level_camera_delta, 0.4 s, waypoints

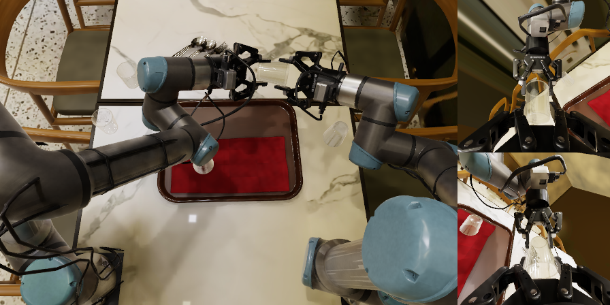R 136 720 487, -77 39 51, 10 -71 70, 65. L 93 715 489, 86 41 30, -9 71 -70, 53. Camera 978, 0 94 35, 100 0 0

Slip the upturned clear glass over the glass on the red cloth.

R500500500500500500522 L500500500500500500460
